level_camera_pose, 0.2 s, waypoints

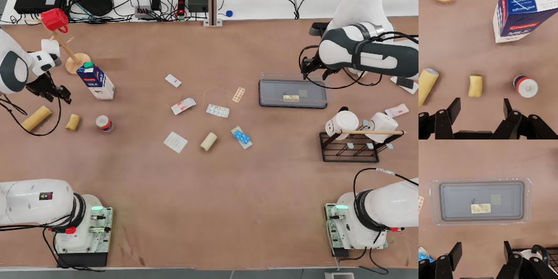R 385 807 559, 1 100 0, 100 -1 -4, 68. L -599 854 495, 2 100 0, 99 -2 -15, 71. Camera 1038, -2 93 36, 100 2 0
R596702390501600500600499496068 L350714374502600500599498485071

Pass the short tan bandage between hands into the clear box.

R592706388500600500600500494068 L346721370501600500598499482070
